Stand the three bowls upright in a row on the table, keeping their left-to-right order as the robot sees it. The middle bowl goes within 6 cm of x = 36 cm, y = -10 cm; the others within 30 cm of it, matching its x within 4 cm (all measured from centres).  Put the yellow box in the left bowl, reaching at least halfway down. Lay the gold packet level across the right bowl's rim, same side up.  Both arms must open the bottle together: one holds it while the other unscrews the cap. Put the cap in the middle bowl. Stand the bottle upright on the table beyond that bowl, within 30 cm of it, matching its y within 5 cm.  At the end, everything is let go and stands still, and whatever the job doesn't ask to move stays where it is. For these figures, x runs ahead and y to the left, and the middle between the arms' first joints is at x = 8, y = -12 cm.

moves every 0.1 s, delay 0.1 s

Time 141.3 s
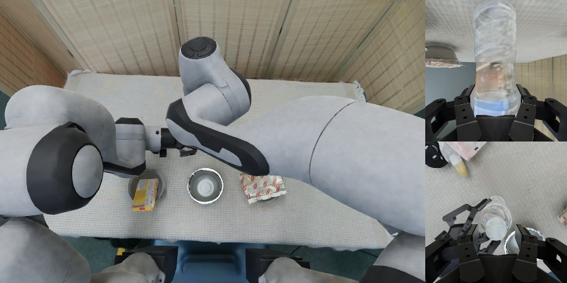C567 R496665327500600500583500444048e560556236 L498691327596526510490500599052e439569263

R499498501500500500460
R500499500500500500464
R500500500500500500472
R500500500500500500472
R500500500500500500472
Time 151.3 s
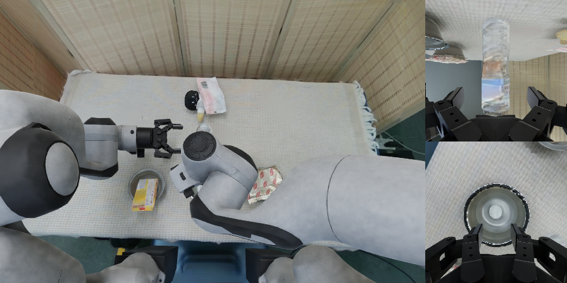C567 R497688286500600499449501586039e571554231 L479686325596525510490500599085e432567258

R499493500
R500496501
R500498502
R500498502
R500498501
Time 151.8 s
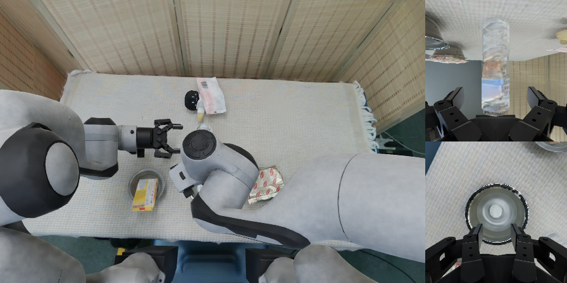C567 R497687286500600499449501586039e574555231 L479686325596525510489500599085e432567258

R500498501
hold
hold
hold
hold
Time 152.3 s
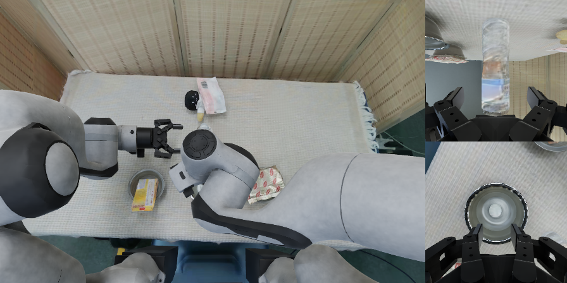C567 R497686287500600500449500586039e574555231 L479686325596525510489500599085e432567258

hold
hold
hold
hold
hold
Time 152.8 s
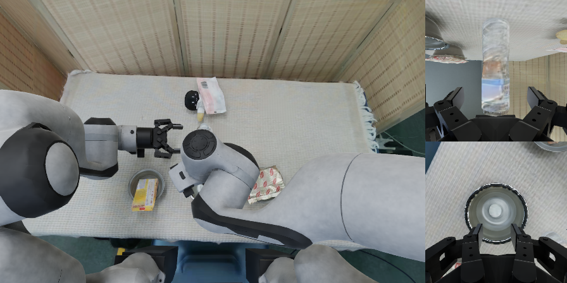C567 R497686287500600500449500586039e574555231 L479686325596525510489500599085e432567258

hold
hold
hold
hold
hold
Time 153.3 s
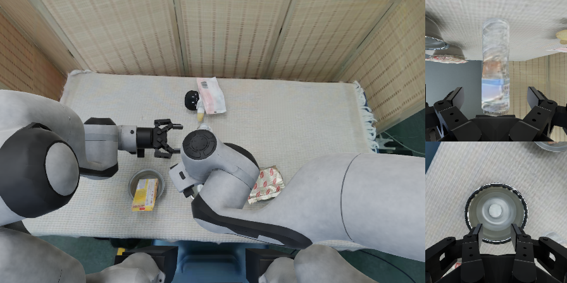C567 R497686287500600500449500586039e574555231 L479686325596525510489500599085e432567258

done
